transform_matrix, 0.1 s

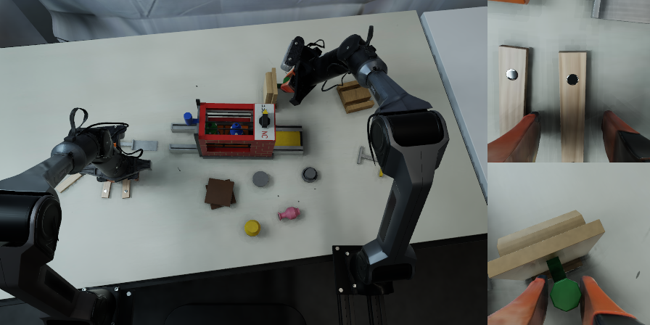R 476 -200 84, 27 49 -83, 86 -51 -2, 19. L 303 240 13, -1 -1 -100, -6 -100 1, 44. Camera 6 -2 869, 32 -7 -94, -14 -99 2
right matrix: 0.435 0.859 0.270 0.476 0.705 -0.512 0.491 -0.200 0.560 -0.023 -0.828 0.084; gripper: 0.019
left matrix: 0.998 -0.056 -0.010 0.303 -0.056 -0.998 -0.005 0.240 -0.010 0.006 -1.000 0.013; gripper: 0.044

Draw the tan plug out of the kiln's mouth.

right matrix: 0.418 0.861 0.290 0.482 0.705 -0.509 0.494 -0.201 0.573 -0.002 -0.820 0.085; gripper: 0.006
left matrix: 0.999 -0.054 -0.010 0.303 -0.054 -0.999 -0.005 0.240 -0.010 0.006 -1.000 0.014
